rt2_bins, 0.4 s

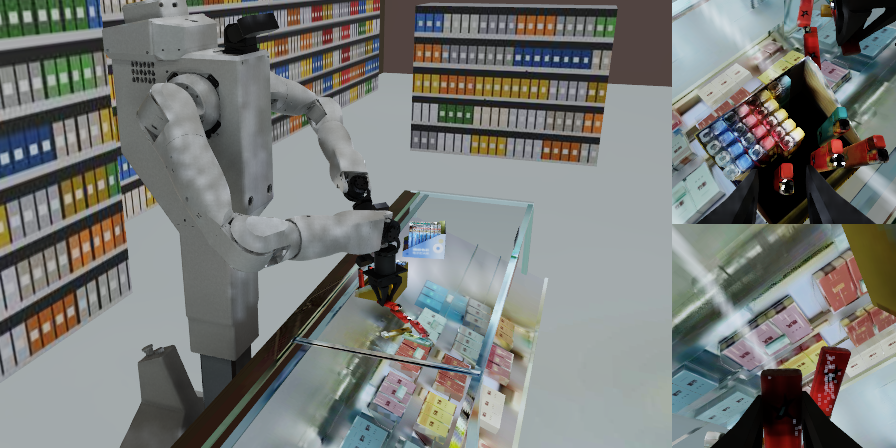R 510 -20 54, 1 4 -100, 57 82 4, 23. L 439 166 123, 52 -50 -69, -69 -73 0, 29. Camera 962 -1655 891, -32 88 -34, 94 34 0

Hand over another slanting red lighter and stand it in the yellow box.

0 121 129 146 106 93 166 205 138 111 147 119 137 115 167
